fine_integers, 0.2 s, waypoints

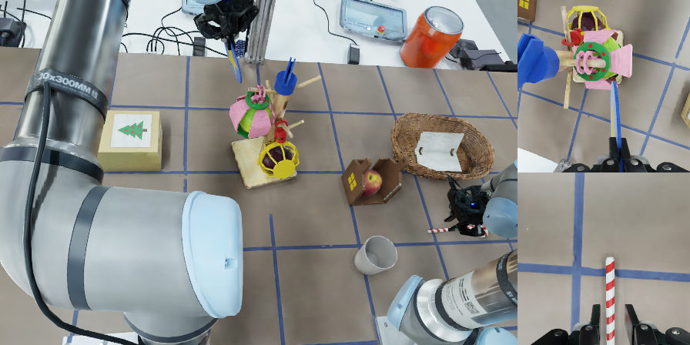R 353 -516 51, 0 0 -100, 100 7 0, 25. L 629 136 415, 11 -16 -98, -29 94 -19, 3. Camera 1 199 954, 49 -16 -86, -8 -99 14
35255,-51643,5065,-21464,-22913,-47,2504,62941,13635,41464,-4602,30072,-2669,345

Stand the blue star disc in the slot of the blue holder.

35269,-51649,5014,-21399,-22925,-63,2564,59407,6889,48464,596,28242,-1938,0
